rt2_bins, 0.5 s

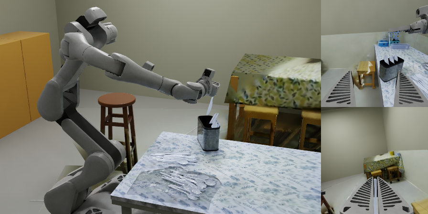R 622 148 331, 11 98 -15, 97 -14 -20, 8. L 350 250 241, 95 -2 -32, -2 -100 1, 119. Camera 980 -1667 873, -32 88 -34, 94 34 0

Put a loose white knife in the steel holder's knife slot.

0 122 125 81 128 129 128 244 128 128 128 128 128 128 2
